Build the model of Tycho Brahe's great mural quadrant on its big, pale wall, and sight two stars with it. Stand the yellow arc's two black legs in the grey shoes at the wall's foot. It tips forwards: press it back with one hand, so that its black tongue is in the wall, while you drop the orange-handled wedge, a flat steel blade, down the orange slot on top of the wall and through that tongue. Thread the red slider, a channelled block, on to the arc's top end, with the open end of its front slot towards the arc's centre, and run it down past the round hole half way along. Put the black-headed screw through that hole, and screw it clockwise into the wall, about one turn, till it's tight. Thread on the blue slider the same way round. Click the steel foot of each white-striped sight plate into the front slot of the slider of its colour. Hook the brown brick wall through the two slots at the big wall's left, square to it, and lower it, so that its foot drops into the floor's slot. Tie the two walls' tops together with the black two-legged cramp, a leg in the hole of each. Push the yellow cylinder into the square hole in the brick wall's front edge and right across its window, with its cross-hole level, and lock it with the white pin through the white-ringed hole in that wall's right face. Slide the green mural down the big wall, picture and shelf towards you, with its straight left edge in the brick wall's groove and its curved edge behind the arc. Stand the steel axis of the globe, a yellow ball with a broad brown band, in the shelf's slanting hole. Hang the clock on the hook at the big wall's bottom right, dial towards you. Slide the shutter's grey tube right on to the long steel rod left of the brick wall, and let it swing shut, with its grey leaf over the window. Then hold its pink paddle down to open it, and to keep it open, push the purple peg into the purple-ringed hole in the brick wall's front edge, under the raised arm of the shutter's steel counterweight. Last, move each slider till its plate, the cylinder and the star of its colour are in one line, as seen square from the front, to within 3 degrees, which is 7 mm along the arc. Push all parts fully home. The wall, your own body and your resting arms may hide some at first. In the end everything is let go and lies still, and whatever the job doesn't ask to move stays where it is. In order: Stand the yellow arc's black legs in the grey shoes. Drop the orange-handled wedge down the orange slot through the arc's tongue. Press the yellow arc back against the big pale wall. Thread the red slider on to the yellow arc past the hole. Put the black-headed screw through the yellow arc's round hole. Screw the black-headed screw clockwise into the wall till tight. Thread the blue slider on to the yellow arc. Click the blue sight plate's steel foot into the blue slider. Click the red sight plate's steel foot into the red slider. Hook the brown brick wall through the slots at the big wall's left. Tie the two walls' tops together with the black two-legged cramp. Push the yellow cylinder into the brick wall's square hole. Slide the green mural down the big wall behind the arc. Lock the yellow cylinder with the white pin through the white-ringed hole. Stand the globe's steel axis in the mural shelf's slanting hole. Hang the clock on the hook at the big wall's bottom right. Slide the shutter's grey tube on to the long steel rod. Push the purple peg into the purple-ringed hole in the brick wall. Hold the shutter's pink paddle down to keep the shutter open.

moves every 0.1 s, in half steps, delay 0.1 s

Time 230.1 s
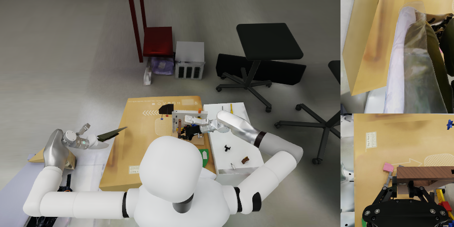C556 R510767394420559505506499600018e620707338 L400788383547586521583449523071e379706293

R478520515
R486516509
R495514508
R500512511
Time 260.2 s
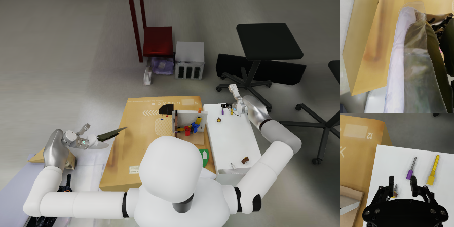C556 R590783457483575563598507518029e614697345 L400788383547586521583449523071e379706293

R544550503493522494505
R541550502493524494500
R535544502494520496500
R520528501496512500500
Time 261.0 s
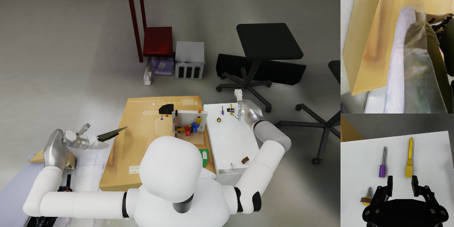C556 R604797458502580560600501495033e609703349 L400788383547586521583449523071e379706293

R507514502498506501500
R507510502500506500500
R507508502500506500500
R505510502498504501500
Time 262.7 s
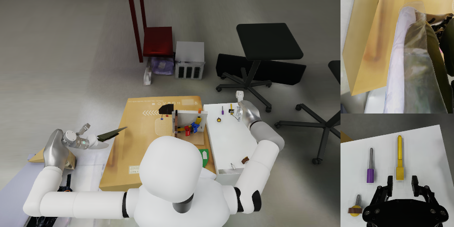C556 R607803459508581559599500488033e604709352 L400788383547586521583449523071e379706293

R496524508500502500500
R496520508
R496520506
R498516505
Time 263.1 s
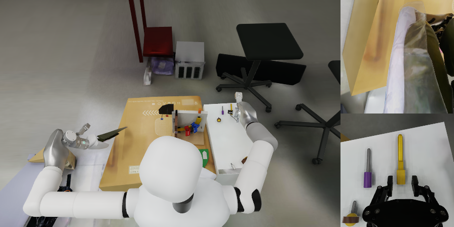C556 R607808461508580559599500487033e600713354 L400788383547586521583449523071e379706293

R498510505
R497510503
R498510505
R498512505
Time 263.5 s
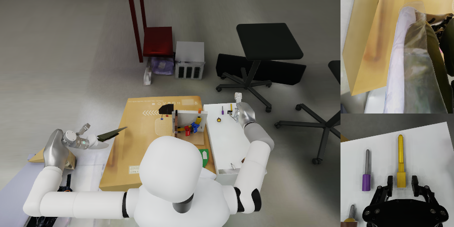C556 R607810462508580559599500487033e598716354 L400788383547586521583449523071e379706293

R498510505
R496508501
R497504499
R498500501498500501466
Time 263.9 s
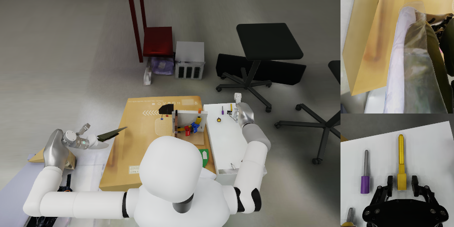C556 R607811462508580559599500487033e596718355 L400788383547586521583449523071e379706293

R498500501498500501466
R498500501500500500479
R497502499500500500485
R497500499500500500485
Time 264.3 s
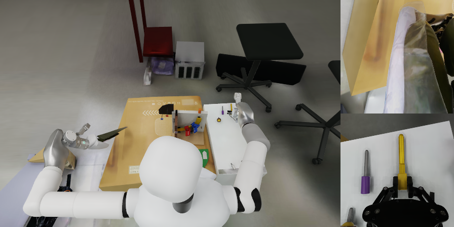C556 R607811463508581558599500487015e595718355 L400788383547586521583449523071e379706293

R500500500500500500485
hold
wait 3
R488472490503498503490
R476446481508498504490
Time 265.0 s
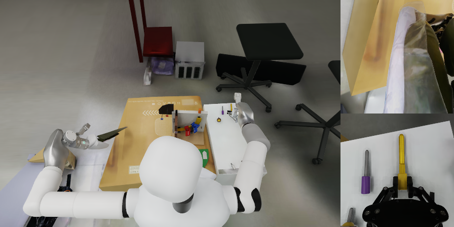C556 R605810461507581559599501487015e599715354 L400788383547586521583449523071e379706293

R474428469506500504490
R469434458502502506490
R465446451500504504490
R465458447497506503490
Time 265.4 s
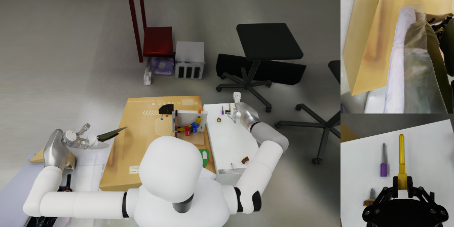C556 R599798454506580560599503485015e609704348 L400788383547586521583449523071e379706293

R463462446497506503490
R480476469
R478474470497502503490
R471468457496506501490
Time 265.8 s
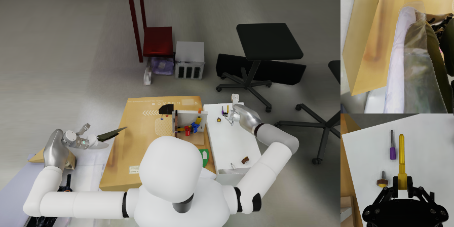C556 R594793445507581557598504481015e615698344 L400788383547586521583449523071e379706293

R460460451496506501490
R474474469
R476472470499502503490
R472468455497506503490
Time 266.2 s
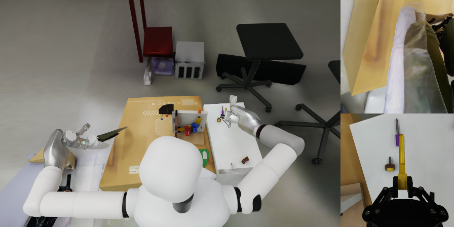C556 R588788436509583555597504477015e618695341 L400788383547586521583449523071e379706293

R460460449495506504490
R474472471
R472472472499502503490
R471470456497506503490
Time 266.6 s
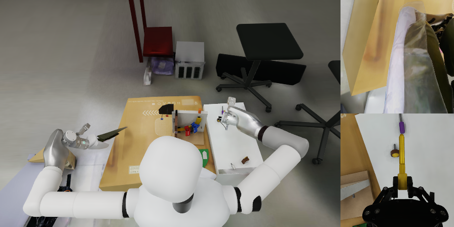C556 R582783428510585551596505474015e620693338 L400788383547586521583449523071e379706293

R460462449497506503490
R476474470
R474474471499502503490
R471468457497506503490
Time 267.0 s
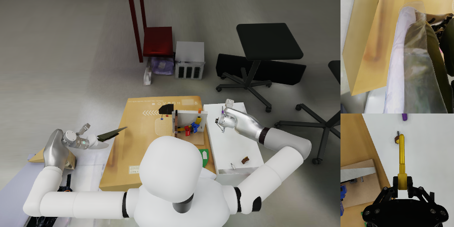C556 R577778419511587549595505470015e621692336 L400788383547586521583449523071e379706293

R458460450497506503490
R474474471e497476499
R474476469499502503490e496472500
R473468457496504500490
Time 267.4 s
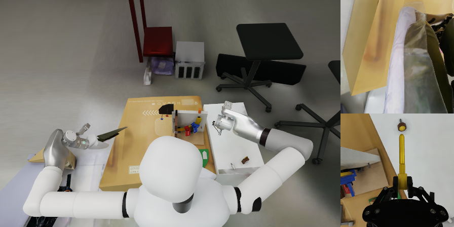C556 R571772411511588546594506465015e622689335 L400788383547586521583449523071e379706293

R458464450496504501490
R471474473
R472478472
R461480459498500501490e479458508
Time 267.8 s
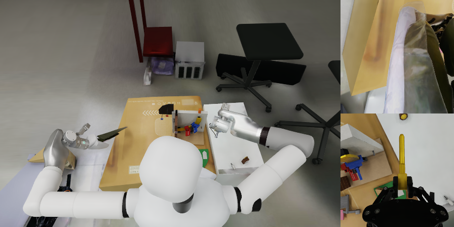C556 R564767403511589544592507462015e619683336 L400788383547586521583449523071e379706293

R454476457
R453480464
R444488463501496497490
R444490470503494497490e446436522
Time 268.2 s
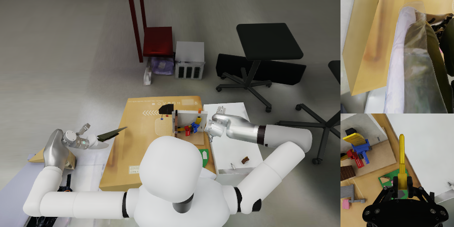C556 R554764394511590543592506462015e614676339 L400788383547586521583449523071e379706293

R441494475505490496490e432426523
R443498479508488493490
R443504479506488493490
R441510484508486493490
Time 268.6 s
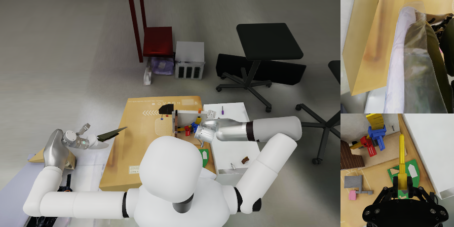C556 R542764390510588547595506468015e601667345 L400788383547586521583449523071e379706293

R434514488511484494490e415474534
R430522484508482493490e408480534
R433520487509482490490
R430522490510482492490
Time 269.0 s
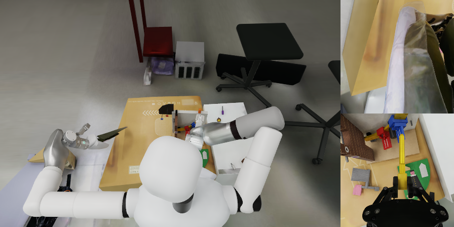C556 R528767388508583554598504479015e586664351 L400788383547586521583449523071e379706293

R427522489510482492490
R456514491505490496490
R460512491505490496490
R457512495507490497490
